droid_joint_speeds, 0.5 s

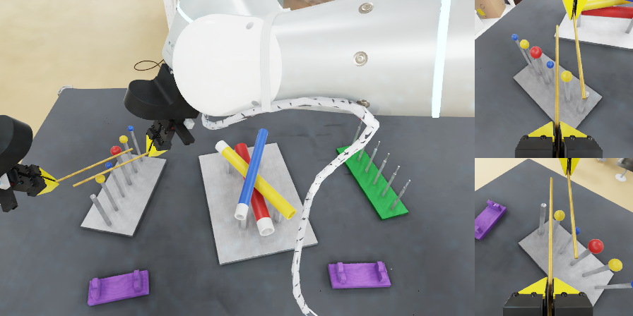R joints 32 -68 4 78 -16 38 -74, 602 170 141, -15 47 -87, 84 53 15, 3. L joints 17 -5 2 124 36 63 57, 525 341 143, 37 -33 -87, -84 -53 -15, 4. Camera 183 23 592, 66 -1 -75, -2 -100 -1

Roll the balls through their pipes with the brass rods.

[0.01, -0.05, 0.00, -0.04, 0.00, 0.00, 0.00, 1.00, 0.03, 0.02, 0.02, 0.02, -0.02, 0.03, 0.06, 1.00]
